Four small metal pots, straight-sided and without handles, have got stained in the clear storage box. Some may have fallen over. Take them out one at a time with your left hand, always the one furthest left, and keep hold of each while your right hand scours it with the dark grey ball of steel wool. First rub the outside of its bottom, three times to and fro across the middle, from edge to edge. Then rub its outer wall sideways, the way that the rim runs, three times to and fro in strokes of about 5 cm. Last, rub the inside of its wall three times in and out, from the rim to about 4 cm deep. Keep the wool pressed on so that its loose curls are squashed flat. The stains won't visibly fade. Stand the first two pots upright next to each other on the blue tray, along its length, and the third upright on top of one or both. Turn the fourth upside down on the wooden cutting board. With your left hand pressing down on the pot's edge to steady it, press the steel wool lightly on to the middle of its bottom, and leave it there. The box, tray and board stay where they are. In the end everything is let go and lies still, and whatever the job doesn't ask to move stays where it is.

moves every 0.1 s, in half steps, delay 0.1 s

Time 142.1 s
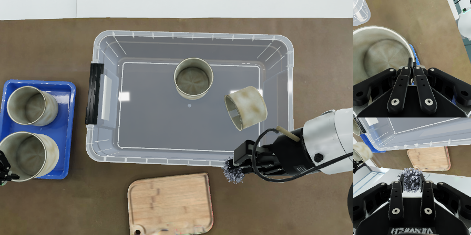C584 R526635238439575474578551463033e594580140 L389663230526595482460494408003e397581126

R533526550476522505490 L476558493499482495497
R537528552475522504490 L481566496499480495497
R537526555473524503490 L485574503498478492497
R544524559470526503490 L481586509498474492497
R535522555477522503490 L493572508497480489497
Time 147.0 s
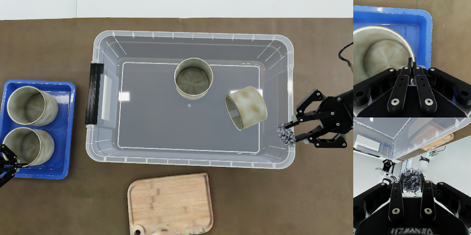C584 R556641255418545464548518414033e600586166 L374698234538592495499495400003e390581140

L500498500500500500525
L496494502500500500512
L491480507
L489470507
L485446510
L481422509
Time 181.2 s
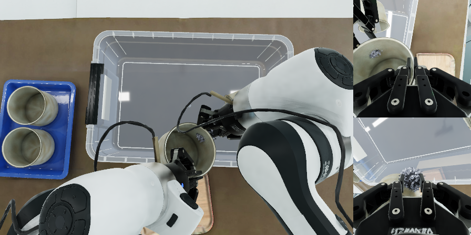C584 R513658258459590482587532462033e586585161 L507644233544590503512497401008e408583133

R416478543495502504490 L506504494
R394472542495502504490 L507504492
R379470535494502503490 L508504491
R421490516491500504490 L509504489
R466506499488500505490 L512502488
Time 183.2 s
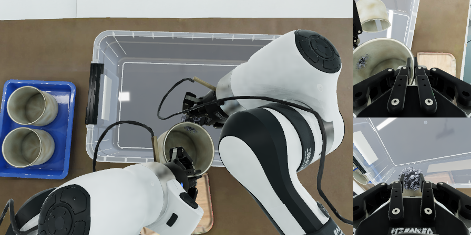C584 R505655265459590484586533462033e583588166 L507644233544590503513497401008e408583133

R567532437491500504490 L506504494
R532516465494500503490 L503504495
R498500496495502504490 L503504495
R476494514497502505490 L500504496
R456490523497502505490 L499504497
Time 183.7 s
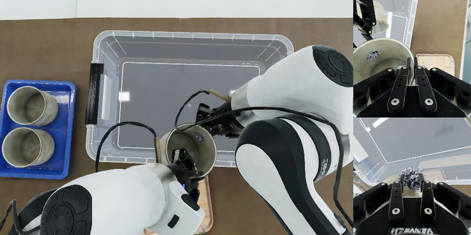C584 R512658259459589482587532462033e586585162 L508644232545589503512497401008e408583134

R443486529497502505490 L499504497
R435486531495502504490 L499504497
R432488529494502503490 L499504497
R436494522494502503490 L499504497
R440494516492502502490 L499504497
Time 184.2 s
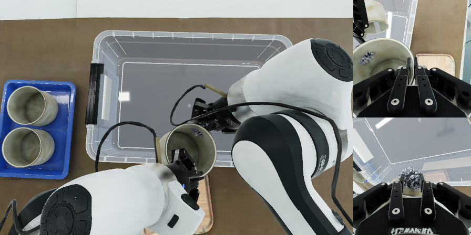C584 R509655262458589484586533462033e585586163 L508644232545589502512497401008e408583134

R441494509492500502490 L502502497
R441492505492500502490 L502502497
R441490502492500502490 L503502495
R437490500492500502490 L503502495
R441492498490500501490 L502500497
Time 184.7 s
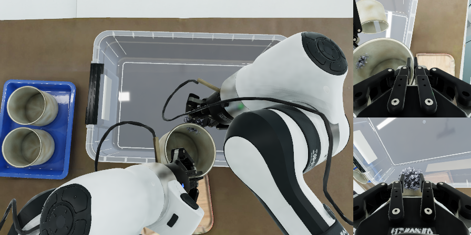C584 R505654264458589485586534462033e584588166 L508644232545589502512496401008e408583134

R454500496490500501490
R469506498488500500490 L494500506
R476510497488500500490 L493500508
R479510497488500500490 L493500508
R479510497488502500490 L493500508
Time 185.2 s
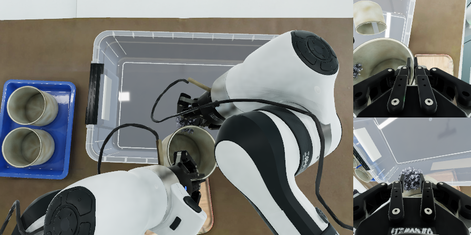C584 R501652264457589485586535463033e583588167 L509644231545589502511496401008e408583133

R480510498488502500490 L493500508
R480510498488500500490 L493500508
R480510498488500500490 L493500508
R478510501491496499490 L488500505503502502493
R478508506494492499490 L482500503502506504493
R479504511501484498490 L470502496503516506493
R481500517508474495490 L457502491501524510493
R490494517515466495490 L442502484499534513493
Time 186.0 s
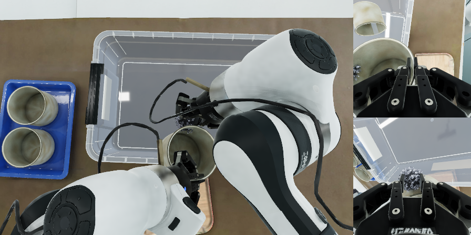C584 R500651265458590485588536468033e582588167 L507645231544590500505497400008e407583134

R499488518518460492490 L433498479498538515493
R512484514521458492490 L429494479497542517493
R524484510522458490490 L428490476496544519493
R533482499525458489490 L428490476496546519493
R539480488525458489490 L431490475493546519493
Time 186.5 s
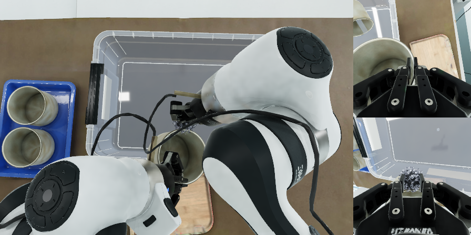C584 R500646264465593489593536498033e582588165 L497646228537592489478497402008e406582135

R540478472525456489490 L433490476493546517493
R541482459524456486490 L434490477491548515492
R538486443524458486490 L433490479489548514493
R533490436524458484490 L432490481487548513493
R526492429524458484490 L433488484486546512493
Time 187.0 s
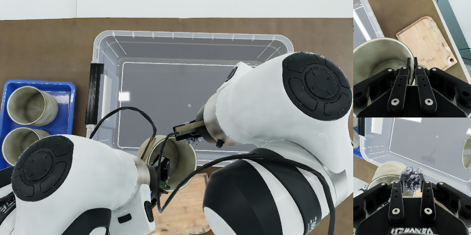C584 R504640256471596494591529528033e584584157 L488646224529593477453493412008e405582138

R517492424524458484490 L434488486486546512493
R503494425523458485490 L435486487485546510493
R493496426523458485490 L437486488485546510493
R496504456518470490490 L450486491488534509493
R486508461518472490490 L449486493488532509493
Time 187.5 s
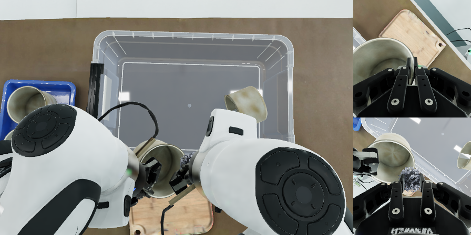C584 R502635237481598500580515558033e587580142 L478646222519591462428486432008e403583147

R476510462518470490490 L447486492488534509493
R476510474515474490490 L451484492489528510493
R463514471516472489490 L449484493488530509493
R459516476516470489490 L447484495486532508493
R463516485513474489490 L450484494489528507493
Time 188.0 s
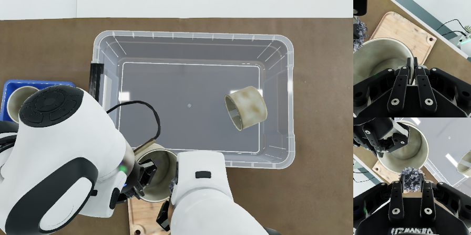C584 R495636226487599506568505573033e587580136 L472646221512588454416484448008e401584153

R463518492512476491490 L453484498489526507493
R467520501511480493490 L454484496489524507493
R467522508509482493490 L455484494490524508493
R470522512508486495490 L458484496490520508493
R472522516505488496490 L460484497492518509493
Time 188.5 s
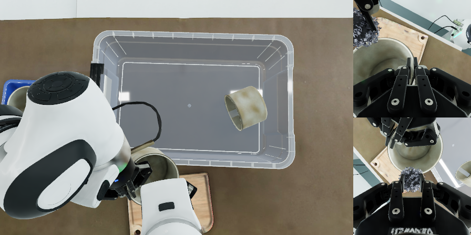C584 R490637221490599510558498582033e587580135 L468646221508585448409484461008e400585158

R475520522504492498490 L464482497494512510493
R476520525504494498490 L464482497494512510493
R475522527 L465482496494512510493
R472524528 L464482497494512510493
R472526528501498498490 L464482497494512510493
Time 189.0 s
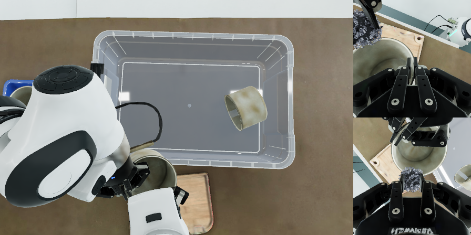C584 R487639218492599512553495585033e586580135 L466647221505583444406484469008e400586161

R474524529 L464482497496512511493
R478520529 L466482499497508512493
R482516531 L470482499498506511493
R483514532 L472482497500504512493
R483512532 L472482497500504512493
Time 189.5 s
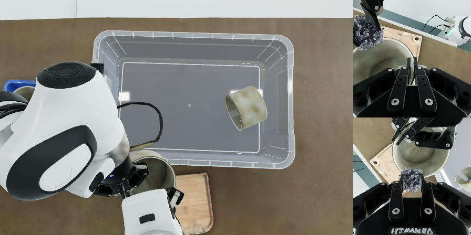C584 R486640218492599512552494585033e585580136 L466647221504582442405485472008e400587163

R483512532 L472482497499504513493
R485510529 L476482497498502511493
R488506521 L485488498500500507493
R490500513 L494494499
R496496507
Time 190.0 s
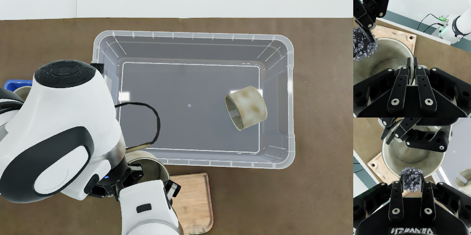C584 R484642221492599512552494585033e584581139 L462644221499582443405481474008e400587163

R500494500
R505494496
R508496495
R508498495
R509500493
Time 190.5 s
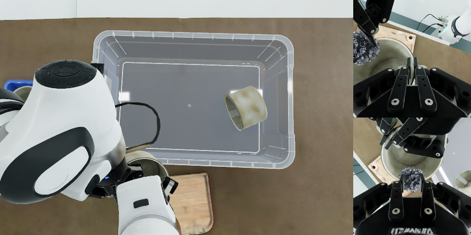C584 R483642223491599512553494585033e583581140 L462644220498582443406479473008e400587163

R509500493
R508500495
R506498497
R506498497
R506498497
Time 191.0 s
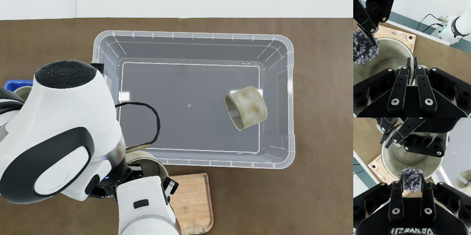C584 R483642222492599512553494585033e583581140 L462644220498582443406479473008e400587163

R504498498
R504498498
R504500498
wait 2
R503504499
R503504499
hold
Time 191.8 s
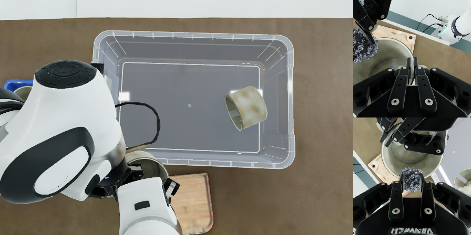C584 R484642222492599512553494585032e583581140 L462644220498582443406479473008e400587163

hold
hold
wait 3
R484524511498494508490
R473548521494490515490
R471558522495490513490
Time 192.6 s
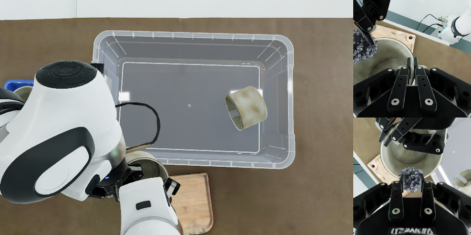C584 R483643223491599512552494585032e584581140 L462644220498582442406479474008e400587163

R471560518492494509490
R475542506493496508490
R479526499491496507490
R493520491492496505490
R506518485492496505490
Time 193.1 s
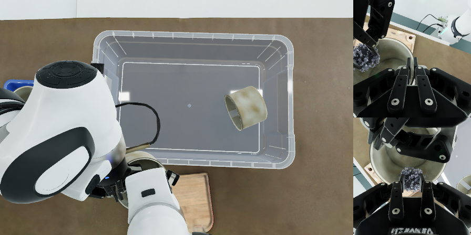C584 R483650225488599512551496586032e584581140 L462645220498582442406479474008e400587163

R503530488494496506490
R501540491495496504490
R501536491495496501490
R499538490493498500490
R498538492493498500490 L499496502
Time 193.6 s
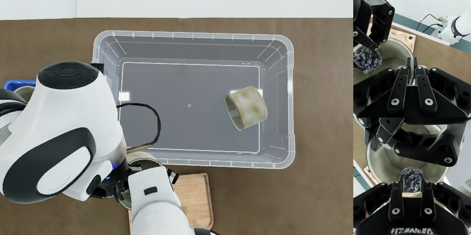C584 R482654225486598512551496586032e584581140 L462645220498582442406479474008e400587163

R496540491493498500490 L498496503
R496540491491498499490 L498496503
R495542492491498499490 L498496503
R493544491492498498490 L498496503
R492546493490498497490 L496496502
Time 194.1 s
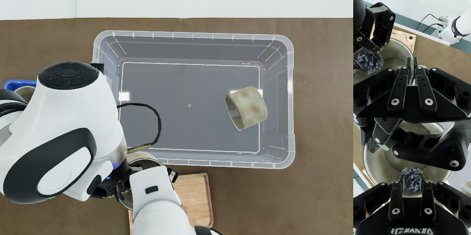C584 R482656226485598513551496586032e584581140 L462645220498582443406479474008e400587163

R491548492490498497490 L497496501
R493544491490498497490 L496496502
R493540491490498497490 L496496502
R496534491490498497490 L496496502
R497532489490498497490 L496496502
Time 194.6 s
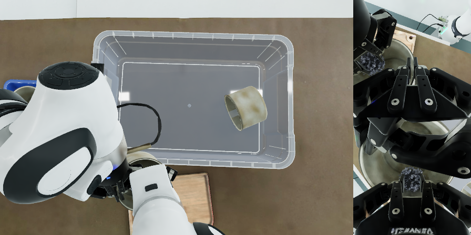C584 R481658226485598513551497586032e583581141 L462645220498582443406479474008e400587163

R497532489490498497490 L496496502
R497532489490498497490 L496496502
R497532489490498497490 L496496502
R497530489490498497490 L496496502
R497514489490498497490 L496496502
R498498487490498497490 L496496502
R501486487490498497490 L496496502
R505476484490498497490 L496496502
R508466482490498497490 L496496502
R511462481492498498490 L497496501
R511458481492498498490
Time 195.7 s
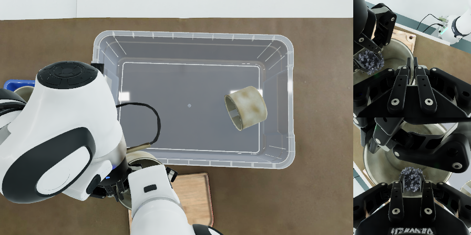C584 R481654225486598512550497586032e584581141 L462645221498582443406479473008e400587163

R513456482492498498490
R508480486491498499490
R503504490491498499490
R497526494491498499490
R497540494491498499490
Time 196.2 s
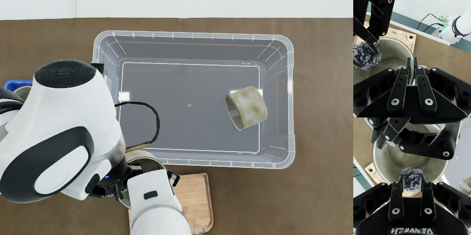C584 R483650224486598513551496586032e584580139 L462645221499582443406480473008e400587163

R493552496491498499490
R489560498491498499490
R487566499489498498490
R485568498489498498490
R489546496489498498490
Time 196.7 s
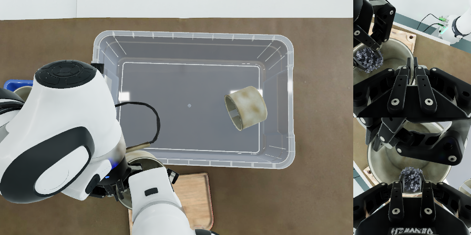C584 R481655226485598513551496586032e584581140 L462645221499582443406480473008e400587163

R494522490490498497490
R501502487490498497490
R505488484490498497490
R508476482490498497490
R512466479492498498490
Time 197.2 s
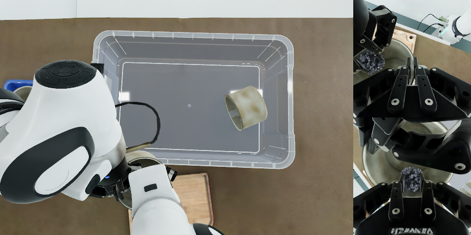C584 R481656226485598512551497586032e583581141 L462645221499582443406480473008e400587163

R512460479492498498490
R511456481492498498490
R506480485491498499490
R502504489491498499490
R497526494491498499490
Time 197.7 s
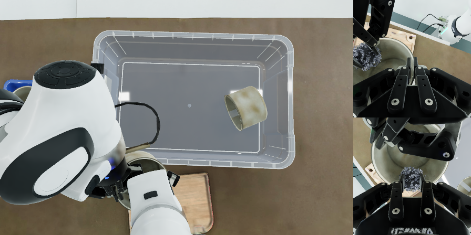C584 R483650224486598513551496586032e584580139 L462644220498582443406480473008e400587162

R496540495491498499490
R492552498491498499490
R489560498491498499490
R487566499491498499490
R484568500489498498490
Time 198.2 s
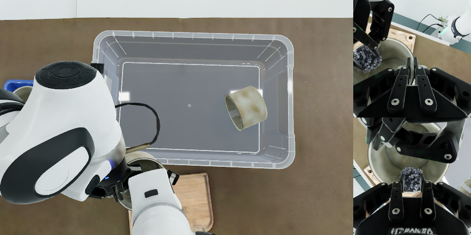C584 R482654225485598513551496586032e584581140 L462645220498582442406479473008e400587162

R489544496490498497490
R495520492490498497490
R502500489490498497490
R505486487490498497490
R509476485490498497490
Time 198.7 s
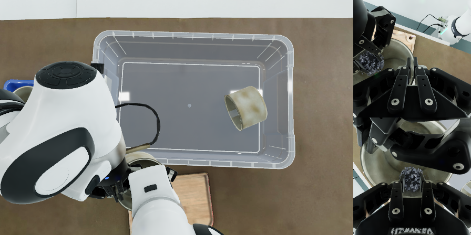C584 R481656226485598513551497586032e583581141 L462645220498582442406480474008e400587162

R513466482492498498490
R513464482492498498490
R512466484494498499490
R508476486491498499490
R507486488491498499490
